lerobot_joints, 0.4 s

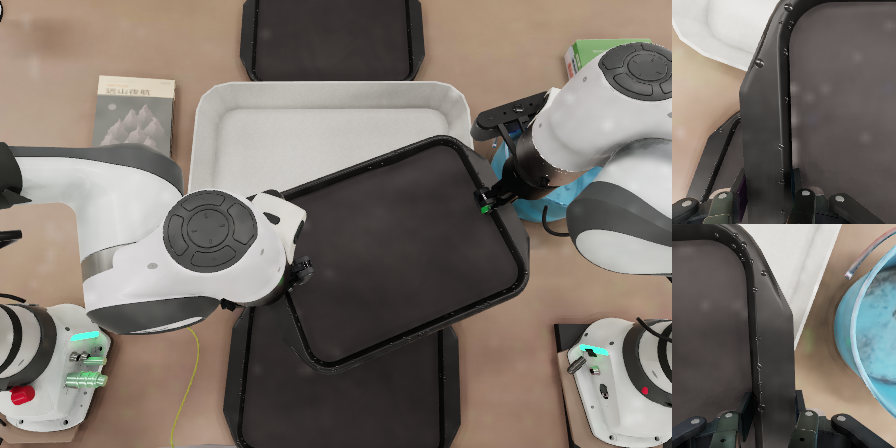R joints 53 -25 -8 -160 -4 136 28, 244 -263 184, 0 1 -100, 39 -92 -1, 38. L joints -62 -11 -16 -148 -5 137 -97, 89 101 190, 0 -2 -100, 40 -92 2, 37. Camera 1 3 860, 28 1 -96, 2 -100 0
{"right_j1.pos": 53.4, "right_j2.pos": -25.2, "right_j3.pos": -7.7, "right_j4.pos": -160.5, "right_j5.pos": -3.6, "right_j6.pos": 136.0, "right_j7.pos": 27.6, "right_grip.pos": 43, "left_j1.pos": -62.2, "left_j2.pos": -11.4, "left_j3.pos": -16.5, "left_j4.pos": -147.8, "left_j5.pos": -5.2, "left_j6.pos": 137.4, "left_j7.pos": -96.9, "left_grip.pos": 42}

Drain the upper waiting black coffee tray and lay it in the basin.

{"right_j1.pos": 51.4, "right_j2.pos": -17.5, "right_j3.pos": -13.1, "right_j4.pos": -152.5, "right_j5.pos": -4.9, "right_j6.pos": 135.2, "right_j7.pos": 15.3, "right_grip.pos": 0, "left_j1.pos": -59.5, "left_j2.pos": -4.8, "left_j3.pos": -15.6, "left_j4.pos": -140.9, "left_j5.pos": -2.6, "left_j6.pos": 135.9, "left_j7.pos": -100.4, "left_grip.pos": 0}
